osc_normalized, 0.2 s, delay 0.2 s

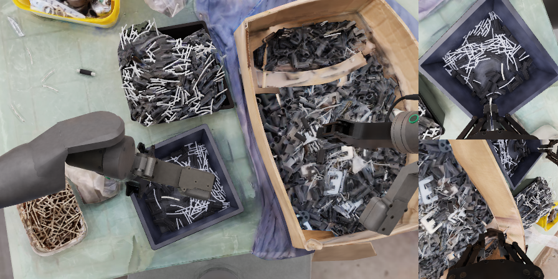R 311 -151 179, 10 57 -82, 14 81 58, 19. L 247 135 78, -3 -16 -99, -98 21 0, 2. Camera 163 29 1059, 15 1 -99, 4 -100 0

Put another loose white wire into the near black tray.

[0.000, 0.000, 0.000, 0.000, 0.000, 0.000, 0.44, -0.028, -0.042, -0.148, 0.003, 0.002, 0.002, 1.00]
